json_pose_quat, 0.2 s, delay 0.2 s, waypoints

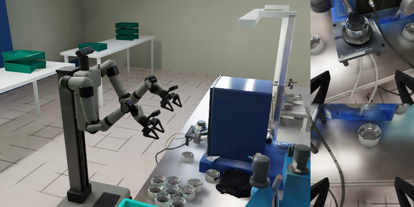R 617 -234 118, 82 -5 -57, -6 -100 0, 89. L 651 12 193, 77 -29 -57, -35 -94 0, 89. Base. Camera 1048 -1688 855, -28 90 -34, 95 30 0
{"right": {"position": [0.617, -0.234, 0.118], "rotation": [0.014, 0.886, -0.026, 0.463], "gripper": 0.089}, "left": {"position": [0.651, 0.012, 0.193], "rotation": [0.082, 0.872, -0.158, 0.455], "gripper": 0.089}, "base": [0.000, 0.000, 0.000]}

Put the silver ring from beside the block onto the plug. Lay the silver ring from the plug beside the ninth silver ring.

{"right": {"position": [0.617, -0.235, 0.118], "rotation": [0.016, 0.886, -0.019, 0.462]}, "left": {"position": [0.651, 0.013, 0.193], "rotation": [0.080, 0.873, -0.156, 0.456]}, "base": [0.010, -0.002, 0.000]}
